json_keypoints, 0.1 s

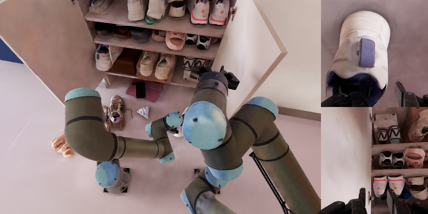R 245 -169 685, 87 -32 -37, 35 94 0, 35. L 370 -111 96, 47 -17 -86, 37 93 2, 45. Camera -139 7 1063, 53 0 -85, 1 -100 0
{"right": {"points": [140.9, -130.3, 729.9, 235.8, -194.5, 685.0, 254.7, -143.1, 684.9]}, "left": {"points": [313.3, -90.7, 199.7, 382.0, -81.2, 96.5, 357.7, -141.7, 95.3]}}

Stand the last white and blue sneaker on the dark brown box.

{"right": {"points": [141.0, -130.3, 729.9, 236.0, -194.3, 684.9, 254.7, -143.3, 684.8]}, "left": {"points": [313.6, -90.8, 189.9, 382.2, -81.1, 86.6, 357.9, -141.7, 85.4]}}
